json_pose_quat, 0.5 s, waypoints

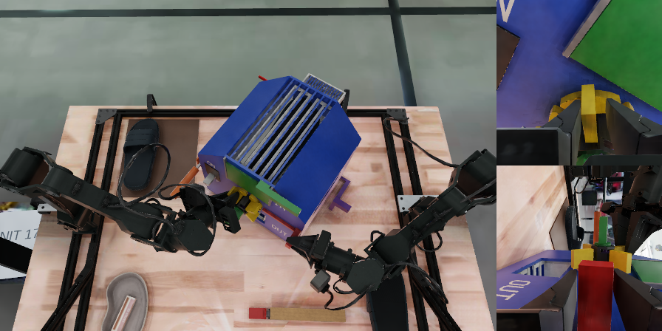R -88 -96 160, 42 89 -18, 9 15 98, 24. L 15 44 196, 67 -67 -31, -44 -70 56, 17. Camera -299 -2 1020, 43 1 -90, 1 -100 -1
{"right": {"position": [-0.088, -0.096, 0.160], "rotation": [0.134, 0.171, 0.748, 0.627], "gripper": 0.024}, "left": {"position": [0.015, 0.044, 0.196], "rotation": [0.384, 0.806, -0.063, 0.446], "gripper": 0.017}}

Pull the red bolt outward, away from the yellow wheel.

{"right": {"gripper": 0.008}, "left": {"position": [0.007, 0.032, 0.204], "rotation": [0.305, 0.784, -0.195, 0.504]}}
